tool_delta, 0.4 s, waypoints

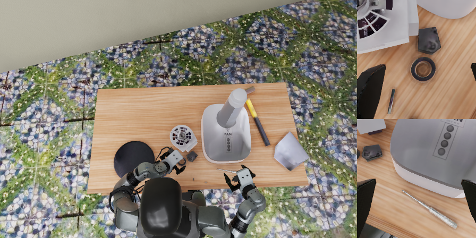R 235 989 109, -32 59 74, 92 1 39, 82. L -13 1044 168, 55 73 40, 61 -2 -79, 82. Camera 1169, -1 94 34, 100 1 0

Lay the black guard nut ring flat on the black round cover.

L498506500499498504500
